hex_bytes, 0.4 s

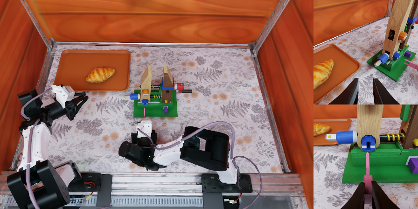R -30 881 387, -2 25 97, 100 1 1, 9. L -262 746 433, 72 25 64, 66 0 -75, 15. Camera 957, 2 88 48, 100 -3 0

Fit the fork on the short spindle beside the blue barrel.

8328018687FC86283FFFF800800800800800800D83
